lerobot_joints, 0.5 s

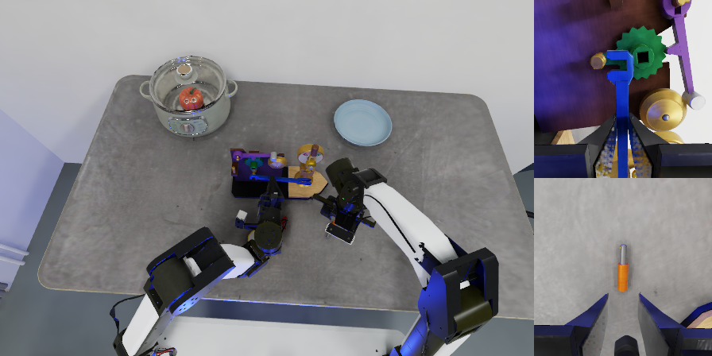R joints 23 109 83 -60 1 -131, 343 -167 50, 1 0 -100, 44 90 1, 25. L joints -50 127 55 77 -50 -79, 420 18 114, 100 1 1, -1 -13 99, 10. Camera 67 23 820, 46 1 -89, 5 -100 1
{"right_j1.pos": 22.5, "right_j2.pos": 109.4, "right_j3.pos": 82.7, "right_j4.pos": -60.1, "right_j5.pos": 1.0, "right_j6.pos": -131.5, "right_grip.pos": 28, "left_j1.pos": -49.6, "left_j2.pos": 127.4, "left_j3.pos": 54.5, "left_j4.pos": 77.0, "left_j5.pos": -49.8, "left_j6.pos": -79.3, "left_grip.pos": 11}

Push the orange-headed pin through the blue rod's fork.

{"right_j1.pos": 22.4, "right_j2.pos": 111.1, "right_j3.pos": 78.7, "right_j4.pos": -54.4, "right_j5.pos": 1.0, "right_j6.pos": -131.5, "right_grip.pos": 28, "left_j1.pos": -49.6, "left_j2.pos": 127.4, "left_j3.pos": 54.5, "left_j4.pos": 77.1, "left_j5.pos": -49.8, "left_j6.pos": -79.3, "left_grip.pos": 0}
